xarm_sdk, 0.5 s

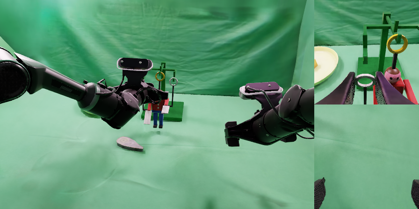R 312 -229 128, 67 19 -72, 27 -96 0, 99. L 465 60 162, 96 1 -26, 1 -100 -2, 24. Camera -273 -99 511, 87 14 -47, 16 -99 0
right.set_servo_cartesian([312.4, -229.3, 128.3, -180.0, -43.8, 15.9])
right.set_gripper_position(845)
left.set_servo_cartesian([464.9, 59.5, 162.3, -175.1, -74.6, -4.2])
left.set_gripper_position(205)

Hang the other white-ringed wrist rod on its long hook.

right.set_servo_cartesian([312.4, -229.2, 128.3, -179.9, -43.9, 15.8])
right.set_gripper_position(850)
left.set_servo_cartesian([458.4, 61.5, 194.5, -174.4, -77.6, -4.9])
left.set_gripper_position(165)
